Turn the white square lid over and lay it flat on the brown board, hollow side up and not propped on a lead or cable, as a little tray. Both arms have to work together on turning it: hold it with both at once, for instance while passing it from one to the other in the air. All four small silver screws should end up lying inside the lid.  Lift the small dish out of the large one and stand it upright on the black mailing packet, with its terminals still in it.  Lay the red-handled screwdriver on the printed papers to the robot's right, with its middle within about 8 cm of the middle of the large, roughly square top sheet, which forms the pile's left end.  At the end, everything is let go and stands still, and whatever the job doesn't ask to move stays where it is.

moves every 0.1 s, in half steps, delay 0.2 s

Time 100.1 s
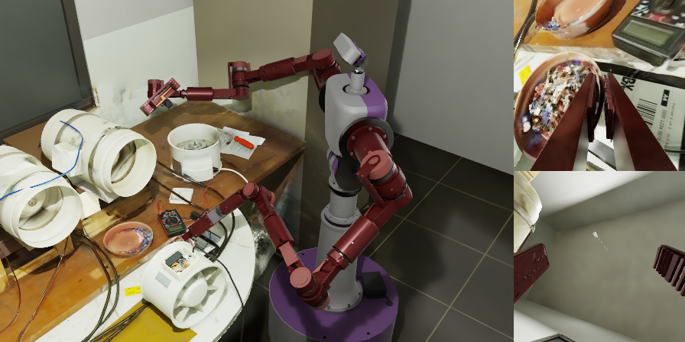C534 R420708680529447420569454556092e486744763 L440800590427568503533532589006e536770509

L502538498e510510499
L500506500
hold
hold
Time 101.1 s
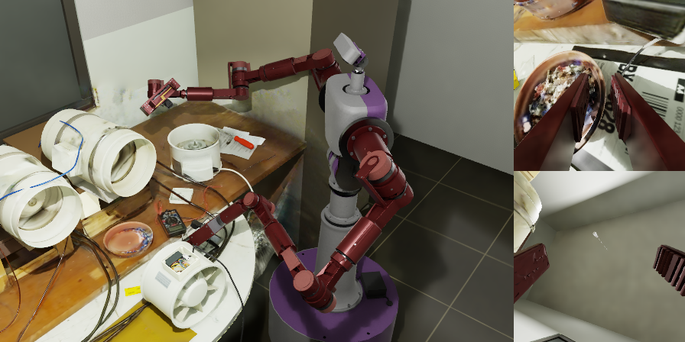C534 R420708680529447420569454556092e486744763 L440810590426568503533532589018e539772509

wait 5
L514464500e494492497
L546402499e487480493
L555390498e487476491
L528442499e492488495
L506488499
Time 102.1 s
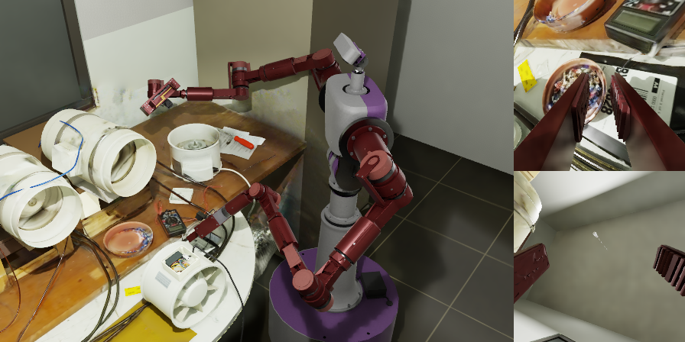C534 R420708680529447420569454556092e486744763 L446798591427568503533532589017e538771508

hold
hold
hold
hold
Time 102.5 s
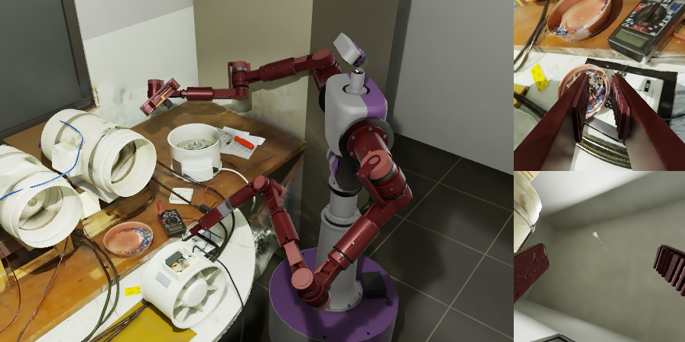C534 R420708680529447420569454556092e486744763 L448793590426567503533532589017e537769508

hold
hold
hold
hold
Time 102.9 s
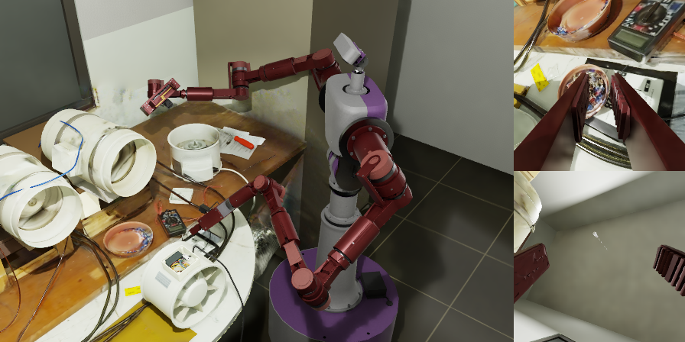C534 R420708680529447420569454556092e486744763 L448793590426567503533532589017e537769508

hold
hold
hold
hold
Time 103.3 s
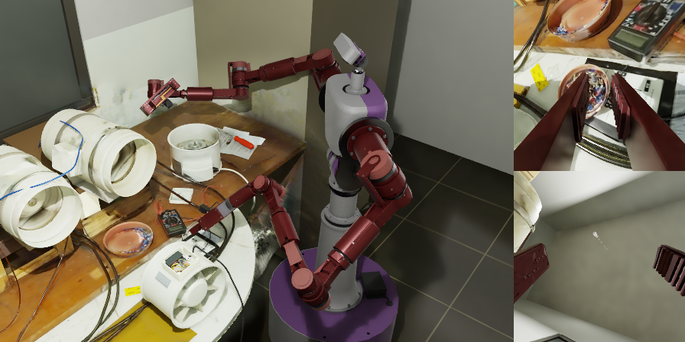C534 R420708680529447420569454556092e486744763 L448793590426567503533532589017e537769508

hold
hold
hold
hold
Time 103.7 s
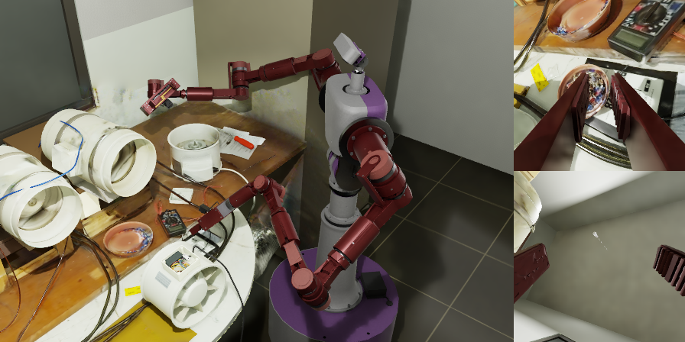C534 R420708680529447420569454556092e486744763 L448793590426567503533532589017e537769508

done
